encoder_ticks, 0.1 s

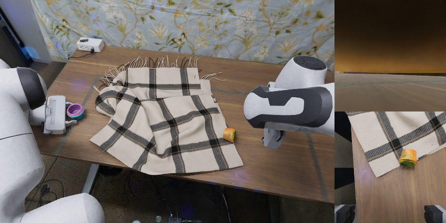R joints 15 -8 -17 -150 -4 142 -39, 429 -260 203, 0 0 -100, 100 -8 0, 78. L joints 34 58 15 -94 -74 84 20, 500 513 22, 40 -88 -25, 91 42 -3, 78. Camera -6 -2 807, 60 10 -80, 17 -99 0
2216,1961,1857,344,2006,3667,1607,78,2436,2708,2215,981,1211,3001,2272,78

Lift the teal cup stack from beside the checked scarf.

2216,1961,1857,344,2006,3667,1607,78,2428,2680,2218,944,1205,3016,2287,78
